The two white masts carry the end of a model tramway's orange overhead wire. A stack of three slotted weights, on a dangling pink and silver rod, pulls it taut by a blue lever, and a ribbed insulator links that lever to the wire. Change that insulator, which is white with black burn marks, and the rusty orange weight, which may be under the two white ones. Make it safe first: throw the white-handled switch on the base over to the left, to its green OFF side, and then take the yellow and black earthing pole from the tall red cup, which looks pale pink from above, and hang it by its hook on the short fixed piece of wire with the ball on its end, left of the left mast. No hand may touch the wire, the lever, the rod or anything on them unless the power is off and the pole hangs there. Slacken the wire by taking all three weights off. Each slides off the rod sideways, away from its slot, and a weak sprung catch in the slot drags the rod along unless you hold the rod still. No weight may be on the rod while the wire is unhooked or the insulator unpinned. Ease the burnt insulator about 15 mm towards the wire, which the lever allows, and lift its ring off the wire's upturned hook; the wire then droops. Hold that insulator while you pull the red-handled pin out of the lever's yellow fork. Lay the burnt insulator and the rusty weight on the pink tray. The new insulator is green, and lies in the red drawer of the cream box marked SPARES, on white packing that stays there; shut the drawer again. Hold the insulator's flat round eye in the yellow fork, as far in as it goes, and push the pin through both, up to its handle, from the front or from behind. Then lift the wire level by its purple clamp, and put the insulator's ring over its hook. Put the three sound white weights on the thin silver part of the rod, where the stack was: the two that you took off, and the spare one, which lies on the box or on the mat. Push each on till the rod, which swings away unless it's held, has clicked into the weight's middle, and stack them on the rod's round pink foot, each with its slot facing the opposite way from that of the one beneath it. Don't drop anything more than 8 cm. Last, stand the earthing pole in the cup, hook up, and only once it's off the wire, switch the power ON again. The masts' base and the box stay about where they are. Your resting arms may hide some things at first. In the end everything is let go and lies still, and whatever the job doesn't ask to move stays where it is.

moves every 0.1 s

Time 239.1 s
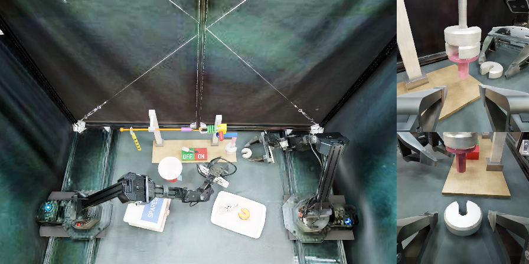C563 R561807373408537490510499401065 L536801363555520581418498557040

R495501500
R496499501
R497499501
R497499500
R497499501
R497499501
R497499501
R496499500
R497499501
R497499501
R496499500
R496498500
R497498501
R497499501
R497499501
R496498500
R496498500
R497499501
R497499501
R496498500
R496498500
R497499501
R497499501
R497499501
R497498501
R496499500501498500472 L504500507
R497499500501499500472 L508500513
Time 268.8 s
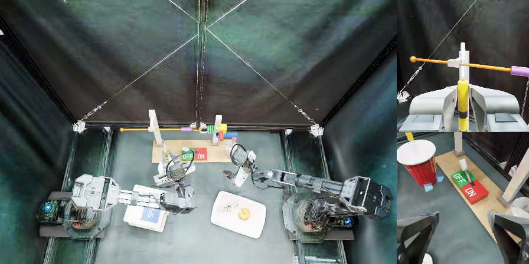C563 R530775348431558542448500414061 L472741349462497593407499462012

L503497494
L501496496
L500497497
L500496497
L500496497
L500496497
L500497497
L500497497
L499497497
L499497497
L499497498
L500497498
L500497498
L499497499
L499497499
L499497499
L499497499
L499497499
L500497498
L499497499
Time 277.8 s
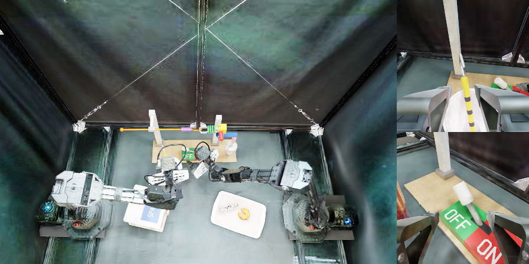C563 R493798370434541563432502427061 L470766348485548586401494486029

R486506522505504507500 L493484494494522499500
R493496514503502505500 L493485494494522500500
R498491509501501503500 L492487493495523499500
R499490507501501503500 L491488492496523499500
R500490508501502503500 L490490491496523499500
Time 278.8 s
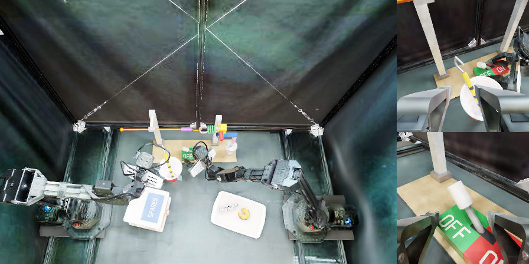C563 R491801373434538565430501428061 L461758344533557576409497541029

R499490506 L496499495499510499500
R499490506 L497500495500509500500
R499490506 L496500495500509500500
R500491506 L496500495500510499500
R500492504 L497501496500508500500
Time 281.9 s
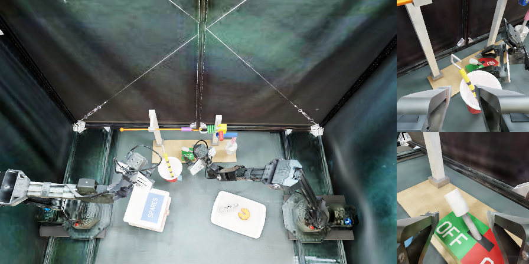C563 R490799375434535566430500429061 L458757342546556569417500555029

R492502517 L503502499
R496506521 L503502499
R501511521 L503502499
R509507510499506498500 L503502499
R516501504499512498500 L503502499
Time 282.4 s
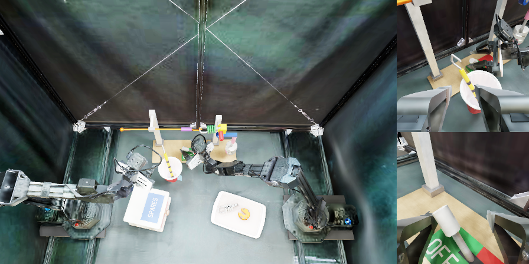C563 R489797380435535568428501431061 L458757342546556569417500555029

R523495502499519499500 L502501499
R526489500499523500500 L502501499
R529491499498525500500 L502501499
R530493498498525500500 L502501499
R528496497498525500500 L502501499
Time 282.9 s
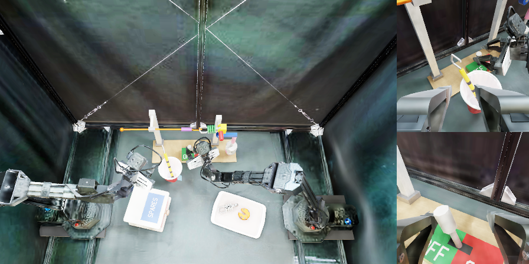C563 R498793380460535585410501457061 L458757342545556569417499555029

R527496496499525500500 L502501499
R526497494499524500500 L502500499
R525501492499523499500 L502500499
R521505491499519499500 L502499500
R519509491499515498500
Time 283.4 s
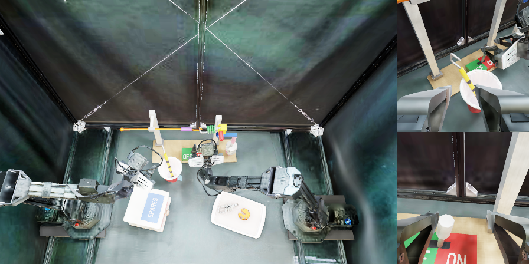C563 R509789379491535593400498491061 L458758342545556569417499556029

R516511492499510498500
R513512493499507497500
R512512494499506497500
R512512494499506498500
R507511494500504498500
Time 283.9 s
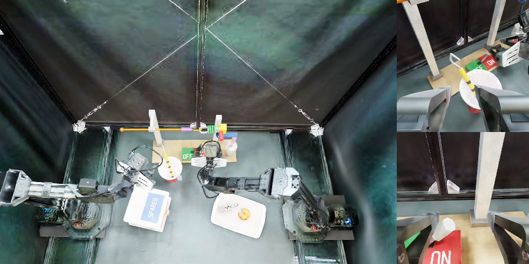C563 R516791378504535594400499504061 L458757342545556569417499556029

R502509495
R500509495
R499509495499498497500
R495502485499498498500
R492497475
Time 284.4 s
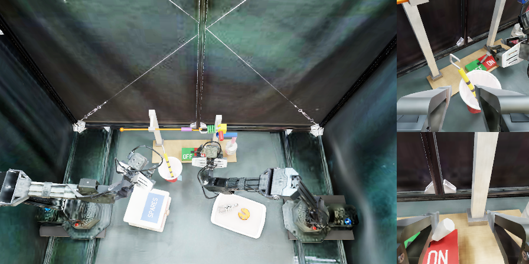C563 R517791377506535593400499507061 L458757342546556569417499556029

R490488465
R490481459
R491472455
R493467452
R494468454
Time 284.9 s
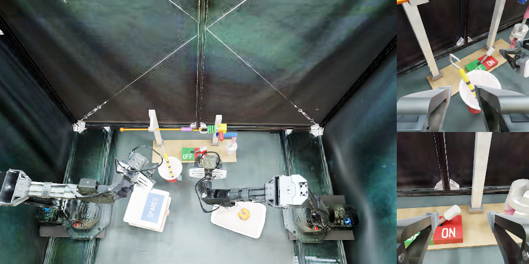C563 R514780361506535593400500506061 L458757342546556569417499556029

R495473457
R497484473
R497494486
R498500495
R498501497
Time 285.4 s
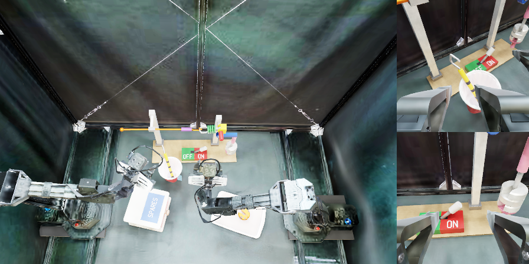C563 R513774353505535593400499506061 L458757342546556569417499556029

R498501497
R497501497
R498501497
R497501497
R498501497
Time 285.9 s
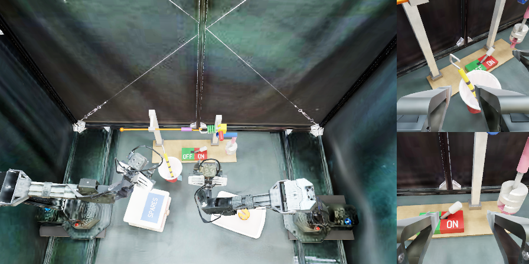C563 R513774353505535593400499506061 L458757342546556569417499556029

R497501497
R498501497
R497501497
R498501497
R498501497
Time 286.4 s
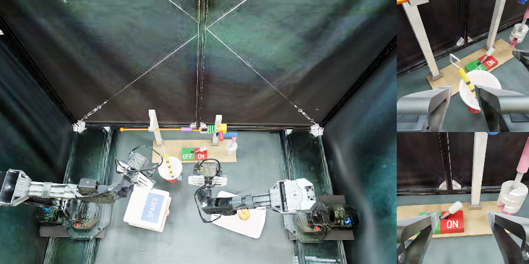C563 R513774353505535593400499506061 L458757342546556569417499556029

R498501497
R498501497
R497502497
R498502497
R497502497
R498501497
R498501497
R498502497
R497502497
R498502497
R498501497
R498501497
R498501497
R498501497
R498501497
R498501497
R498501497
R498502497
R498502497
R498501497
R498501497
done
